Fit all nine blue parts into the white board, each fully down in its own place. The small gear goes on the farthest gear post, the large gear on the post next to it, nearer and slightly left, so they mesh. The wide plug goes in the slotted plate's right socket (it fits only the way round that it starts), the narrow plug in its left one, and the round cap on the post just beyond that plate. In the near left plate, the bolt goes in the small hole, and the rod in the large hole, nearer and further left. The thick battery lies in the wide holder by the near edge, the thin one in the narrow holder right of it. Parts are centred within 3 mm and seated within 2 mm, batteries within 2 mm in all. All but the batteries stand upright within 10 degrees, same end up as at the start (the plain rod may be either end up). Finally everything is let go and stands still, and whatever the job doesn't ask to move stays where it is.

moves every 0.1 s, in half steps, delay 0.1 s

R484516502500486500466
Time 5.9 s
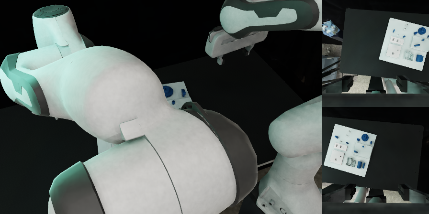C546 R552661457499600500587501549079e608577356 L442660398498600501588501548078e498578296

R471530505500474500466
R448554507500456500482
R431578507498446499500
R414602508497434498506
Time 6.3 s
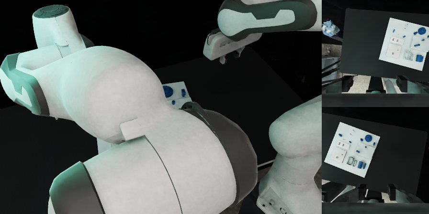C546 R547664458498600502578500562045e607576361 L442660398498600501588501548078e498578296

R404616511495428497500
R400624514496422495500
R399628515496420495500
R399626520496416495500
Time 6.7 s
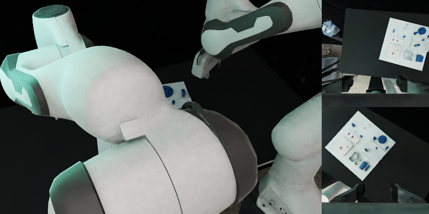C546 R533680458498600502549499587045e598572376 L442660398498600501588501548078e498578296

R396622523496414495500
R397622526496412495500
R399624527496412495500
R400628525496414495500
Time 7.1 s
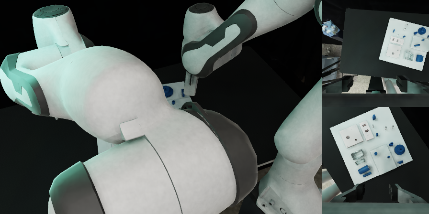C546 R519696460499600501507499600045e583572393 L442660398498600501588501548078e498578296

R402630522498416496500
R413624520497420498500
R422616516497422498500
R442596515497426498500
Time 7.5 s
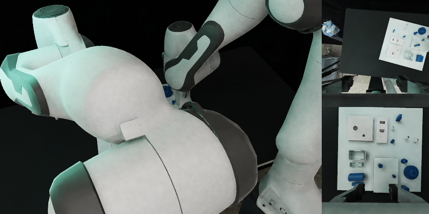C546 R508710461499600501470499595045e568576406 L442660398498600501588501548078e498578296

R457578515498430499500
R474558514501440498500
R485542512501446498500
R492528509500464500500
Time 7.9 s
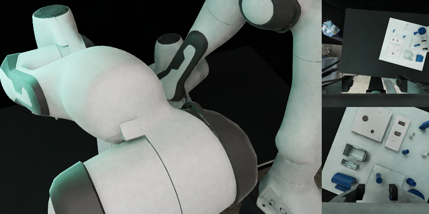C546 R501721462500600500437500578045e559583415 L442660398498600501588501548078e498578296

R496518507500478500500
R496514507500488500500
R497514505500492500500
R497514505500494500500
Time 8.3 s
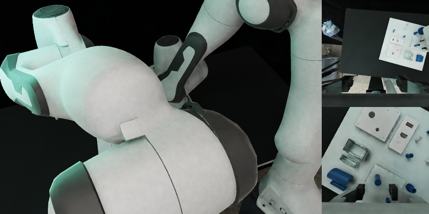C546 R501722463500600500432500573045e558584416 L442660398498600501588501548078e498578296

R498516503
R499516504
R499512504
R498508503
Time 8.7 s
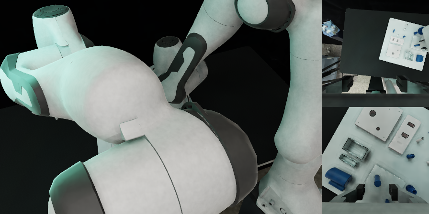C546 R501724463500600500431500572045e558584417 L442660398498600501588501548078e498578296

R498504503
R499504502
hold
hold
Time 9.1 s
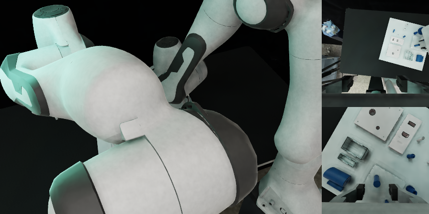C546 R501724463500600500430500572045e558585418 L442660398498600501588501548078e498578296

hold
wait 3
R495512504
R491528506
R492538505
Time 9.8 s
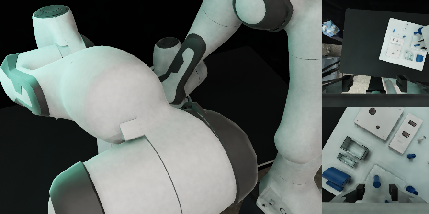C546 R501725463500600500430500571045e557586418 L442660398498600501588501548078e498578296

R495546504
R499544502
R502536501
R503522502
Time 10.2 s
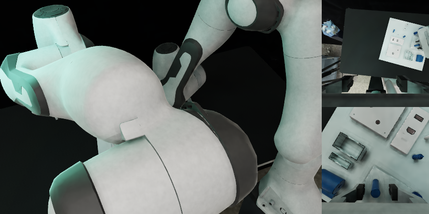C546 R500731463500600499429500571045e554589421 L442660398498600501588501548078e498578296

R502512504
R502504504
R504500505
R504500505
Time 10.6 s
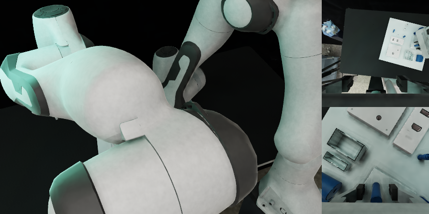C546 R500733463500600499429500571045e553590423 L442660398498600501588501548078e498578296

R504500505
R504502505
R505502503
R503502502
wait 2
R498500496
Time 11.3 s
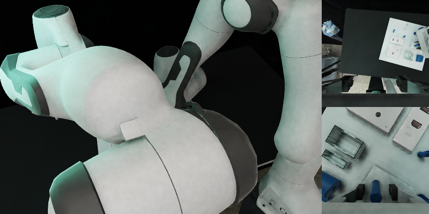C546 R501733464500600500430500571045e553591423 L442660398498600501588501548078e498578296

R498500496
hold
hold
hold
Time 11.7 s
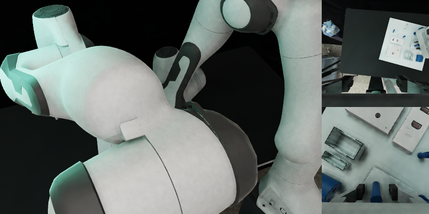C546 R500734463500600500430500572045e552591423 L442660398498600501588501548078e498578296

hold
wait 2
R500500500500500500460
R500500500500500500460
R500500500500500500472
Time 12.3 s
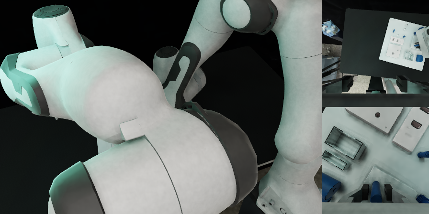C546 R500734463500600500430500572015e552591422 L442660398498600501588501548078e498578296

R500500500500500500486
R500500500500500500486
R500500500500500500486
R501496498
R501494498
R502490497
R505486496
R505480496
R505476496
R505470496
R505464496
R505456496
R505448496
R502438494
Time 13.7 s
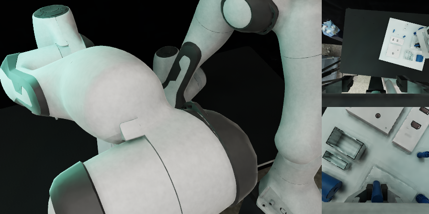C546 R501732463500600500430500572015e553590422 L442660398498600501588501548078e498578296

R499430490
R479430467
R458434444
R437450411
